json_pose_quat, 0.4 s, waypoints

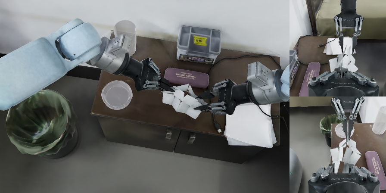R 468 -72 570, 0 67 -75, 100 -1 -1, 30. L 491 5 584, 2 -79 -62, -100 -1 -1, 5. Camera 114 11 1384, 39 7 -92, 19 -98 0
{"right": {"position": [0.468, -0.072, 0.570], "rotation": [0.254, -0.665, -0.657, -0.250], "gripper": 0.030}, "left": {"position": [0.491, 0.005, 0.584], "rotation": [0.304, 0.637, -0.635, 0.315], "gripper": 0.005}}

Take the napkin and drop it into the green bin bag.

{"right": {"position": [0.468, -0.071, 0.570], "rotation": [0.254, -0.664, -0.657, -0.252], "gripper": 0.045}, "left": {"position": [0.490, 0.004, 0.584], "rotation": [0.305, 0.638, -0.633, 0.315], "gripper": 0.000}}
